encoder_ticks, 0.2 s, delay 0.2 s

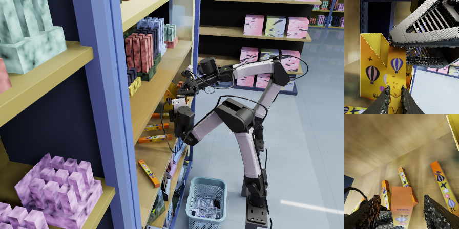R joints 7 72 58 -8 -18 38, 401 -125 154, 83 42 -36, 9 -75 -66, 50. L joints -23 111 58 64 52 -14, 392 -83 115, 24 -96 12, -97 -23 11, 12. Camera 147 1055 783, 21 -82 -53, -97 -24 0
2130,2872,2713,1956,1840,2478,50,1786,3313,2709,2777,2639,1885,12

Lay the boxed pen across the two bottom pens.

2101,2772,2693,1865,1818,2453,56,1812,3264,2719,2683,2636,1938,0
